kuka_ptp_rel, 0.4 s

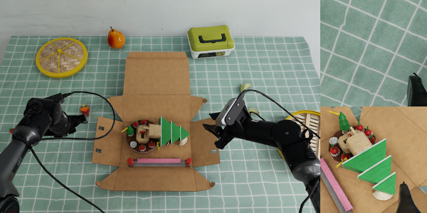R joints 1 73 -48 57 48 -84, 301 -154 196, 46 64 -62, 81 -59 -1, 35. L joints -4 88 -61 6 57 -30, 311 295 105, 16 8 -98, 38 -92 -2, 14. Camera 0 -3 851, 47 0 -88, 0 -100 0

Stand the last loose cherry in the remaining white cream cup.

R: GRIP(35.0)
L: PTP_REL {A1 8.93, A2 2.23, A3 -1.80, A4 -1.37, A5 -0.84, A6 5.06}
L: GRIP(14.6)
